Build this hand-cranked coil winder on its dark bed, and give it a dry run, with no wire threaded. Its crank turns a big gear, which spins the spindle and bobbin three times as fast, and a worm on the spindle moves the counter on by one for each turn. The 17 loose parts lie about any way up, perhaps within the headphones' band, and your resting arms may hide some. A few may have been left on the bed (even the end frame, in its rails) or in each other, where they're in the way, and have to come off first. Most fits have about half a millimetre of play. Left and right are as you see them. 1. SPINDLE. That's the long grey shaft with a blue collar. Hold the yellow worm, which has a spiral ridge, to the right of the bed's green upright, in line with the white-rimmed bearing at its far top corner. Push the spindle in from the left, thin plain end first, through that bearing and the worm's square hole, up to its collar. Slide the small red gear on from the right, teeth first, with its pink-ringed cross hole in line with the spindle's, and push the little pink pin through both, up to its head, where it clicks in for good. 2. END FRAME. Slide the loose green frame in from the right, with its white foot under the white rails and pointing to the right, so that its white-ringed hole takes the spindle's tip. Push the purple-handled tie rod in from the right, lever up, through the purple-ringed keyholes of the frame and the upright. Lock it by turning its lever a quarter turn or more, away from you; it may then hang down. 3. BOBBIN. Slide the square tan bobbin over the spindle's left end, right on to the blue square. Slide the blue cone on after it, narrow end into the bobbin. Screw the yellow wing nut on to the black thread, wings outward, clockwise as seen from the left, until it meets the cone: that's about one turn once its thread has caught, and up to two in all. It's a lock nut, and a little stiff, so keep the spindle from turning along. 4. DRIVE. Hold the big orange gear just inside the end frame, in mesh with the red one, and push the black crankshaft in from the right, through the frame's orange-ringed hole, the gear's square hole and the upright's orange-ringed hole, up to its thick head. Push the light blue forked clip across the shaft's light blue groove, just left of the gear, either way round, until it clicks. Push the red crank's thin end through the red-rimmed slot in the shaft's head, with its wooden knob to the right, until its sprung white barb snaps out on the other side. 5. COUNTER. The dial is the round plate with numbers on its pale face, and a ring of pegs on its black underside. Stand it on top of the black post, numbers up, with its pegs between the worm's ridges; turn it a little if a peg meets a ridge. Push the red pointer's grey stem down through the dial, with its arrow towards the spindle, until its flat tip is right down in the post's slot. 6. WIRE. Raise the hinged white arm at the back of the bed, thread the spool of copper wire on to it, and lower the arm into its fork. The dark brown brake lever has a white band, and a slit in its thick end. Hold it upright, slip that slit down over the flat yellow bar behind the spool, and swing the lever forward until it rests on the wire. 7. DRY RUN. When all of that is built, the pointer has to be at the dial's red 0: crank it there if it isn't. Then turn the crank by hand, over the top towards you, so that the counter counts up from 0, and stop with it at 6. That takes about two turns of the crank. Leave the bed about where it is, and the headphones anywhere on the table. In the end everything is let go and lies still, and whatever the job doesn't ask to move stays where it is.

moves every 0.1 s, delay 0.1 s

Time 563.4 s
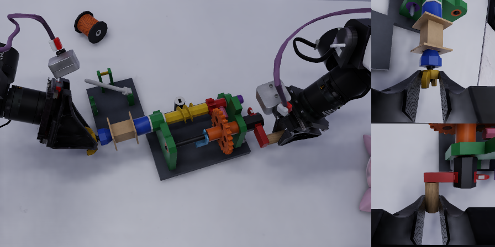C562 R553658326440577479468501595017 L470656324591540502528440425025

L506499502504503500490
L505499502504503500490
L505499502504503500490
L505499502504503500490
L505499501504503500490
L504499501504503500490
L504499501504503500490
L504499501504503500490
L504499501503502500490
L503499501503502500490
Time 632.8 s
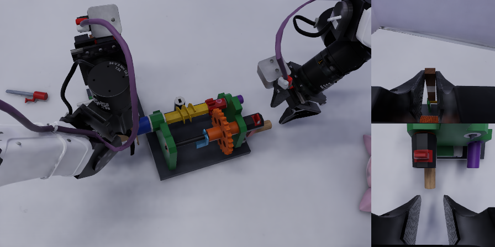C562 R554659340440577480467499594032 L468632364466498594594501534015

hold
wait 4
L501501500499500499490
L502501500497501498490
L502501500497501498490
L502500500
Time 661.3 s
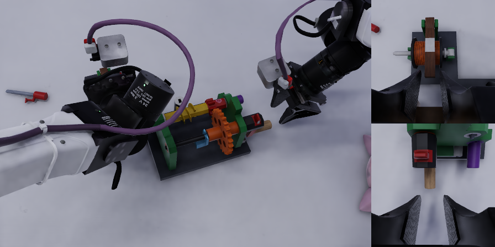C562 R554659340440577480467499594032 L476654344473553580595501532027

L501497502
L501497502
L501497502
L501497502
L501497502
L501497502
L500497502
L500498501
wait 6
L500493494501498500500
L500486487501497500500
L489486498500493500540
L478489511500490500540
L469496523499488501540
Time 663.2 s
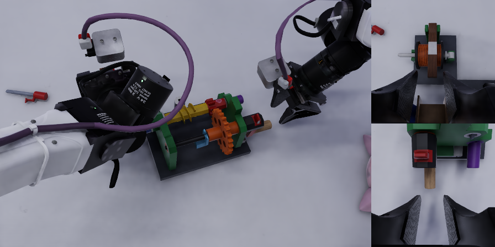C562 R554659340440577480467499594032 L475649344471551581594498534051

L471505517497490502524
L470511517496490503519
L471517517494491504508
L467519522494490504500
L471519517494492504500
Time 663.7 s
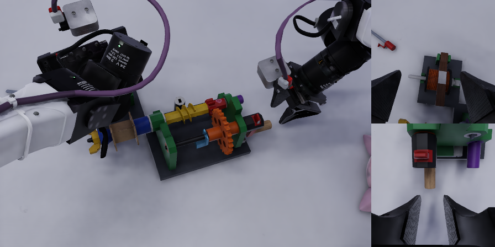C562 R554659340440577480467499594032 L465644354462549578588494547088

L470519516494493504500
L471518515494494503500
L466517520494493503500
L472518517495494502500
L472520516495495502500
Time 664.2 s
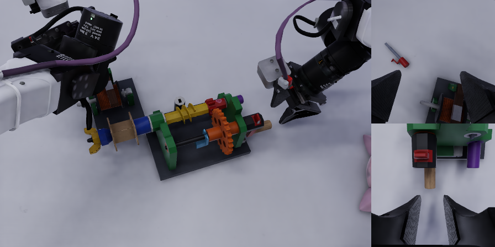C562 R554659340440577480467499594032 L451644362451549572581496558088

L474521516495495501500
L468521520495494500500
L474519517496495500500
L473521515496496500500
L474523514496496500500
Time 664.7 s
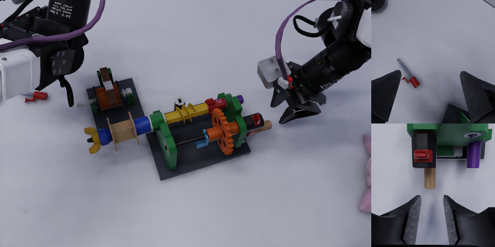C562 R554659340440577480467499594032 L437646368443549566574498567088

L468525517496495499500
L474523515496496499500
L471525513496496499500
L472525512496497499500
L467527514496496499500
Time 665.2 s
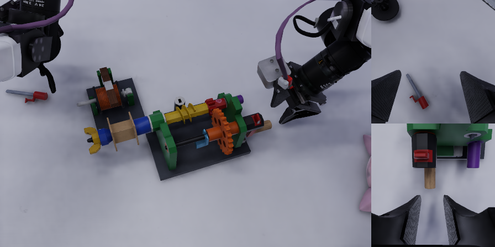C562 R554659340440577480467499594032 L425648372437549560568498573088

L474526511496497499500
L472527510496496499500
L472527509497497499500
L466529511497496499500
L472527508497497499500
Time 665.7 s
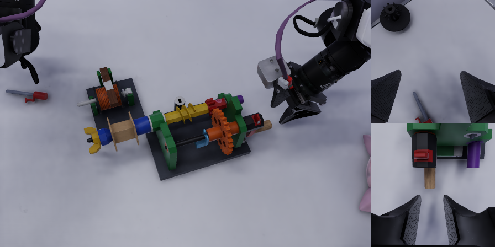C562 R554659340440577480467499594032 L411652376432549554562499579088

L470528506497497499500
L471528506497497499500
L466529507498496498500
L473528506497497498500
L471529503497497498500
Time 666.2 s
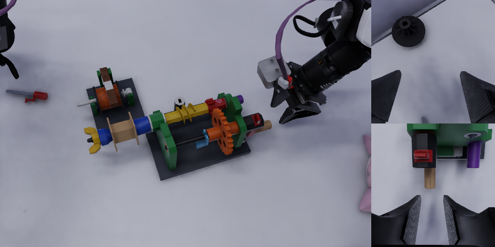C562 R554659340440577480467499594032 L397656377427548548554499584088

L474527502497498498500
L474527503498498498500
L475527503498498499500
L482526503498499499500
L488524503497500498500
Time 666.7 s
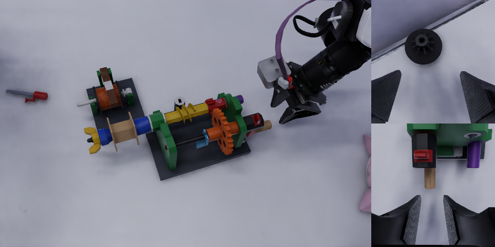C562 R554659340440577480467499594032 L384660376423548542548499588088

L492522504498500498500
L492521503498500498500
L492522502497500498500
L493523501497501498500
L493523501497501498500
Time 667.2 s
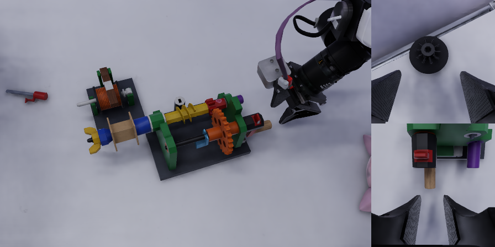C562 R554659340440577480467499594032 L379661376422548540545499589088

L494523501497501498500
L495524501497501498500
L498524501497501497500
L501523502497502497500
L502521503497502497500
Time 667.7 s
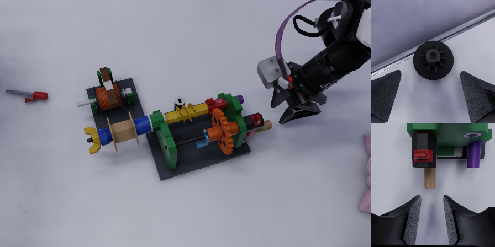C562 R554659340440577480467499594032 L376662376421547539544499590088

L503520503497502497500
L503520503497502498500
L503521502497502497500
L503521500497502498500
L503514500498502498500
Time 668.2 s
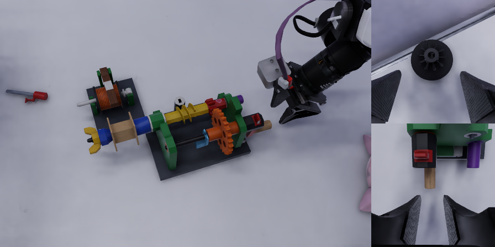C562 R554659340440577480467499594032 L377665377422549539545500589088

L501505500
hold
L499498499
L499499499
L500499498
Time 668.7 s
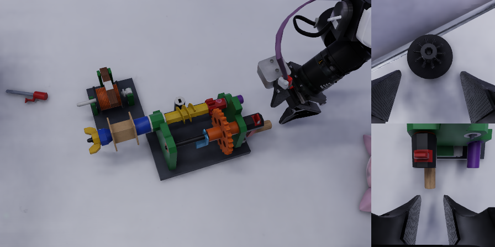C562 R554659340440577480467499594032 L377667377423550540546500589088

L500499498
L500499498
L501500498
L501500498
L501500498
hold
L500498499
L500497500
L500497500
L500497501
L500497500
L500497500
L494500504500502501494
L488503507500504501494
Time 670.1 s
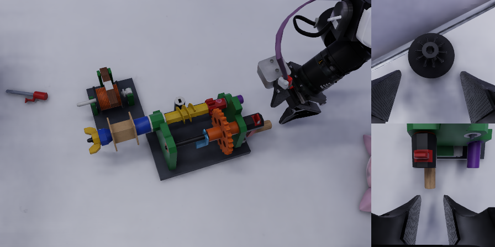C562 R554659340440577480467499594032 L377668376423551540546501589087

L487504508500504500500
L486508508501504500500
L489511509500504499500
L492513511500505499500
L494516511499505499500
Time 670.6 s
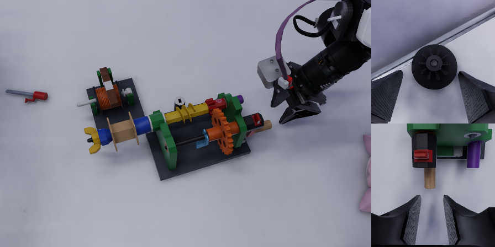C562 R554659340440577480467499594032 L372667377424549542548500587083

L494517511499504499500
L493516511499503499500
L492513512
L493510512
L495509510
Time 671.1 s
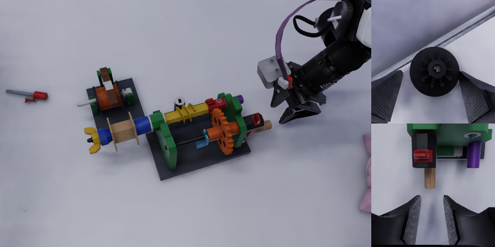C562 R554659340440577480467499594032 L370669379425550544551501586083

L497509509
L498509508
L498509508
L498509507
L499509506
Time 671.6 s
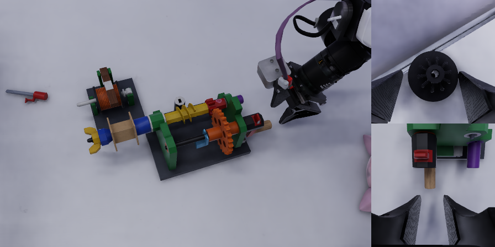C562 R554659340440577480467499594032 L370670380425550544551501586083

L499506503
L500501502
L500497502
L500497501
L500497500
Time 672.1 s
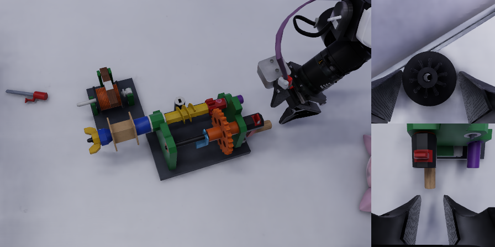C562 R554659340440577480467499594032 L369672381426551544552501585083

hold
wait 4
L500499500501500500460
L500499500501500500460
L500499500501500500460
L500499499500500500460
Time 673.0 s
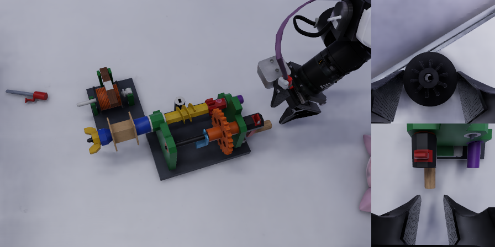C562 R554659340440577480467499594032 L369672381426550545552500585075

L500500499500500500460
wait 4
L501486498
L502471498
L516466501505503494490
L529460505510507489490
L528464508511506490490
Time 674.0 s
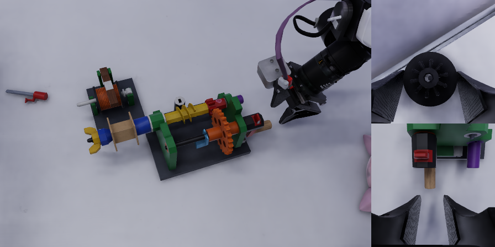C562 R554659340440577480467499594032 L370669381428552546553499585075

L537473507512508487490
L545484506511509484490
L543495504507509485490
L548490506509510483490
L550483506512510482490
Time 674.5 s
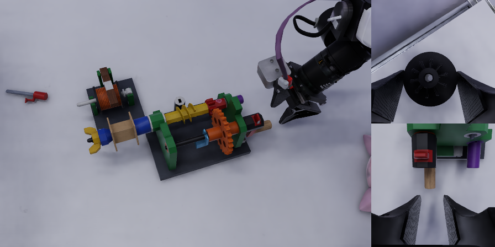C562 R554659340440577480467499594032 L380661382439554558558481579075

L543484503510508485490
L547481503511508483490
L550479504512509482490
L545483502510508484490
L548481500510509483490
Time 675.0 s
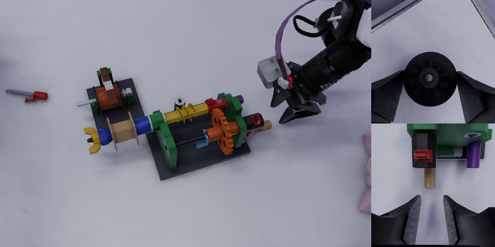C562 R554659340440577480467499594032 L393658381455558567560464571075

L550477501511510481490
L545480500510509483490
L548478498510509482490
L550477497510510481490
L546479496508509482490
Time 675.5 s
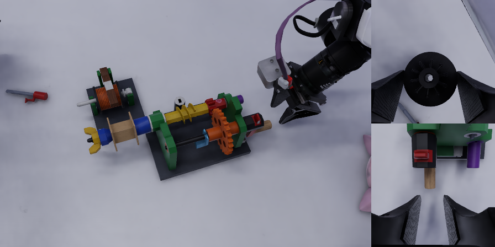C562 R554659340440577480467499594032 L406654379472559575558448563075

L548477494508510481490
L550476492508510480490
L546480491507509482490
L549480488506510481490
L550478487506511480490
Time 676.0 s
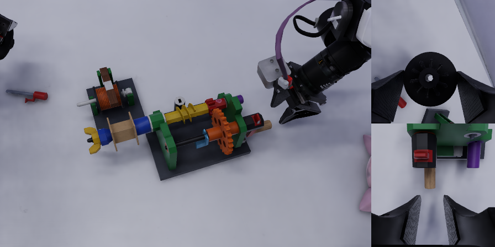C562 R554659340440577480467499594032 L420649375490558581551433554075

L545480487505510481490
L547478484505510480490
L548477482504511480490
L545480482504510481490
L546479479503511481490
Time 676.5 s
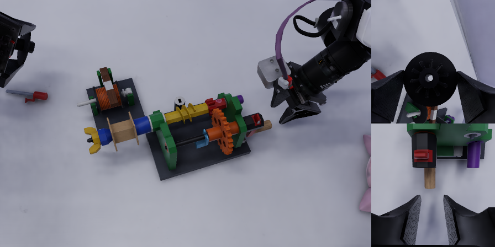C562 R554659340440577480467499594032 L433645369509556583541422548075

L546479477502512480490
L542481478501511481490
L543480475501512480490
L544480472500513480490
L541483473500512481490
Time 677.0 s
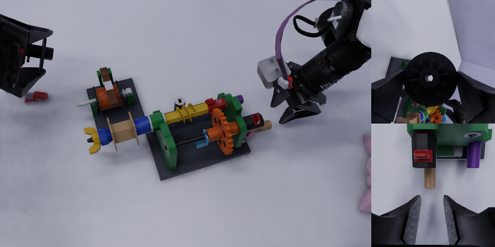C562 R554659340440577480467499594032 L445640360528551581529415544075

L542481470499513481490
L541481468498514480490
L537483469498513482490
L537483466497514481490
L538483463496515481490
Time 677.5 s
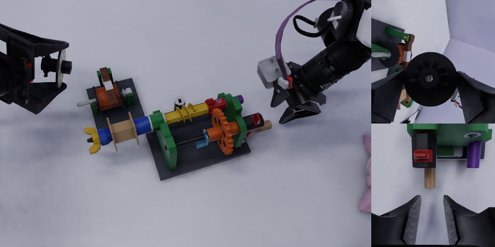C562 R554659340440577480467499594032 L456635350546546576517411543075

L535485466496514482490
L533485465495514483490
L530486467495513484490
L527488468495513485490
L524490470495512487490
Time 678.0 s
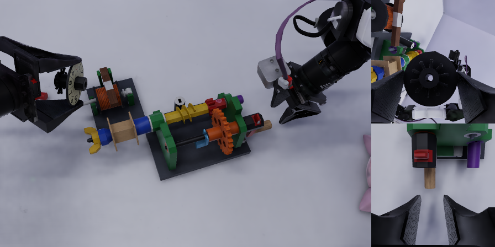C562 R554659340440577480467499594032 L465631339562539568507411545075

L519492479496510490490
L516493482496509492490
L515494483497508493490
L515495482497508493490
L515495482497508493490
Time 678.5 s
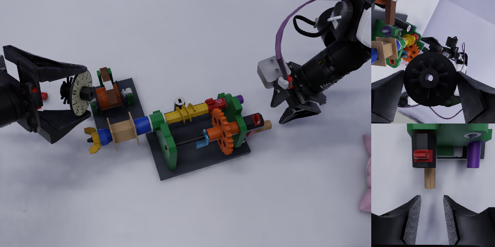C562 R554659340440577480467499594032 L469629333570536562502412547075

L514495484497507493490
L513495485497507494490
L513496484497507494490
L512496486497507495490
L510497488497506495490
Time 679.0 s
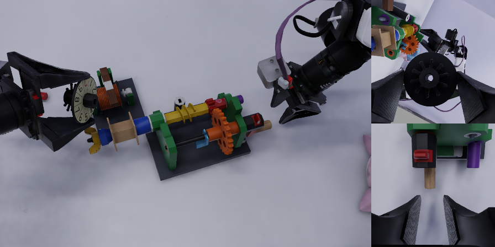C562 R554659340440577480467499594032 L471628329573533559500413549075

L509498491497505496490
L508499492497505497490
L508499493498504497490
L508498493498504497490
L507499494498504498490
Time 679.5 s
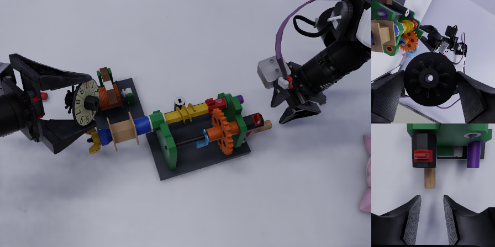C562 R554659340440577480467499594032 L472628328575532557499413550075

L504499496499503499490
L502500498
hold
hold
hold
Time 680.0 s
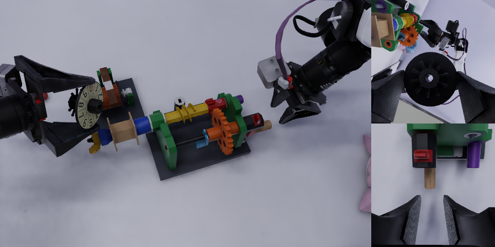C562 R554659340440577480467499594032 L473627326578531555499414551075

R498497503499508500510 L507502510506497504490
R495495507498516500511 L515504519512494508490
R492492510497523501508 L522503528518491512490
R489488512497527502500 L522503535522487513490
R486482514497528504500 L520498539525484513490
R484480516497529506500 L520491541528481512490
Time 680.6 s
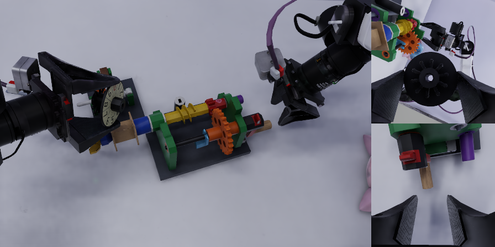C562 R554659342439578488486504599042 L482629329575531559506409540075

R481479515496529508500 L520483539530480510490
R479479513495529509500 L521477537531478507490
R477477514495528511500 L520470533532476504490
R475474514495527512500 L519465530532475501490
R474472514495526514500 L517459523531473498490
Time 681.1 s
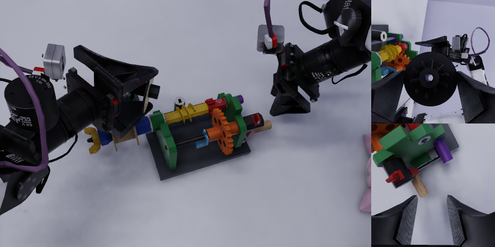C562 R551654345434575504520512597042 L496627336563519575512402515075

R474470513494525515500 L514456517530472495490
R473469512494524517500 L509454510526471491490
R473467511494524518500 L505455505524471488490
R472467510494522519500 L495463508517476490490
R472466510494521520500 L488471511512481492490
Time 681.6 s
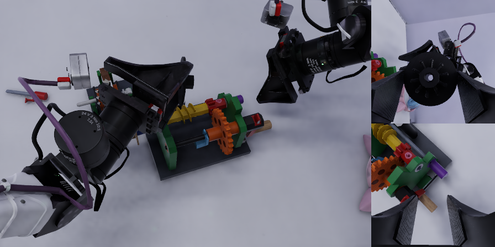C562 R545647348428567518546527584042 L508619335547495588508401490075

R471465511493520521500 L483477514508485495490
R471466509493519522500 L485482513506488496490
R472465508492517522500 L490487511505491498490
R472465506493516523500 L492489510504493498490
R473463506493514524500 L495492508503495499490
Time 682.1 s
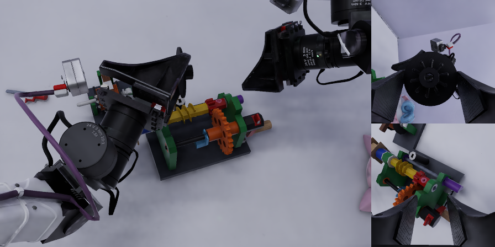C562 R538641349422556529559548565042 L506614336537487592504401484075

R473464504492513525500 L496496505502497500490
R474463502492512525500 L497500503
R474463500492510525500 L499502502
R476463496492509526500 L500502501
R477461495492507526500 L501502500
